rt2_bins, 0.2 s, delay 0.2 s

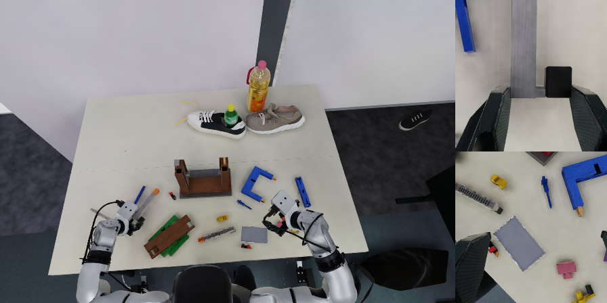R 254 -200 196, 42 48 -77, 69 -72 -7, 82. L 290 280 43, 40 -29 -87, -56 -83 2, 41. Camera 36 -40 1035, 47 -3 -88, -5 -100 1

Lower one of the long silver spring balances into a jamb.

0 128 128 128 128 128 128 0 128 128 128 128 128 128 255
